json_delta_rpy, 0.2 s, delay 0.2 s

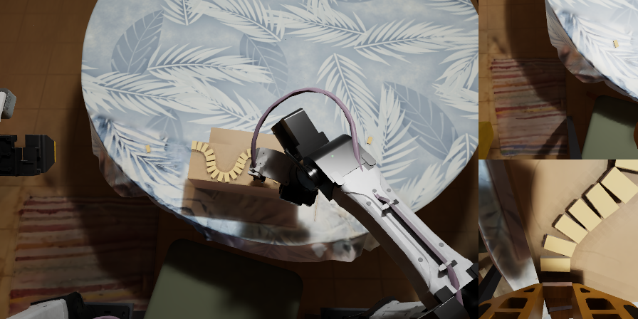R 274 -132 165, 19 12 -98, 95 -29 15, 17. L 276 358 308, 45 1 -90, 0 -100 -2, 94. Camera 30 -31 910, 37 1 -93, 2 -100 0

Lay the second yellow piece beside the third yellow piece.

{"right": {"position": {"x": 0.0, "y": -0.4, "z": -0.3}, "grip": 0.16}}
